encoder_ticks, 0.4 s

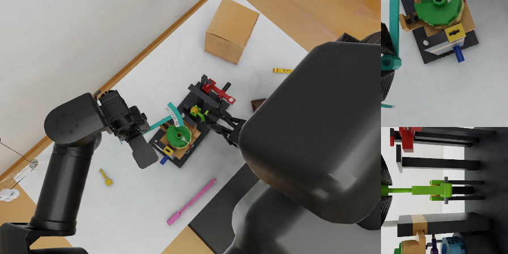R joints -19 -34 108 -90 151 37 79, 259 -79 172, 93 13 -34, -13 99 0, 14. L joints -53 41 -69 -99 -37 -50 -84, 354 132 245, 1 1 -100, 24 97 1, 20. Camera 140 119 1049, 14 -14 -98, -70 -71 0
1828,1656,3279,1028,3761,2472,2948,14,1450,2520,1259,920,1625,1476,1088,20

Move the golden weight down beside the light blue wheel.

1828,1655,3278,1028,3762,2473,2948,0,1468,2351,1217,912,1618,1622,1000,1
